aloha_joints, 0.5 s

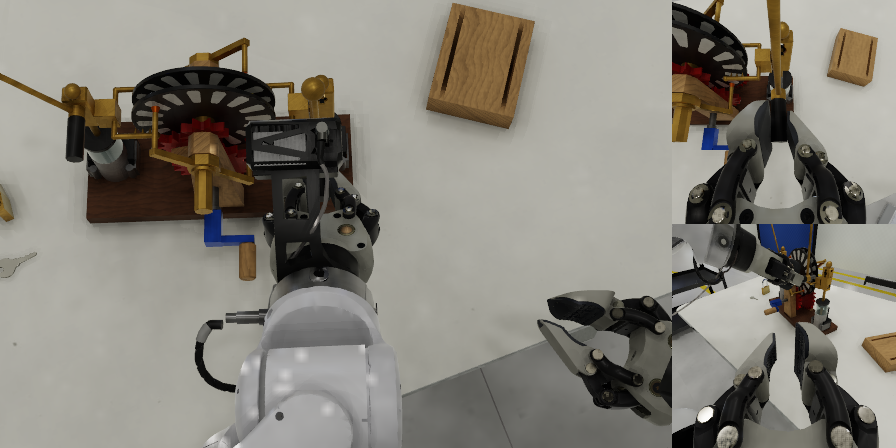R joints -50 -8 -9 -121 -39 11 -46, 311 -161 200, 70 71 4, 71 -70 0, 16. L joints 63 -78 -37 -106 76 41 -53, 481 -21 176, 82 -23 -52, -25 -97 3, 14. Camera 204 50 925, 30 -9 -95, -29 -96 0
[1.104, -1.353, -0.643, -1.849, 1.324, 0.720, -0.930, 0.11, -0.869, -0.142, -0.164, -2.109, -0.688, 0.185, -0.809, 0.13]

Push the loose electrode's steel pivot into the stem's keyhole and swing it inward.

[1.090, -1.417, -0.684, -1.780, 1.365, 0.656, -0.952, 0.00, -0.870, -0.143, -0.165, -2.109, -0.687, 0.184, -0.809, 0.13]
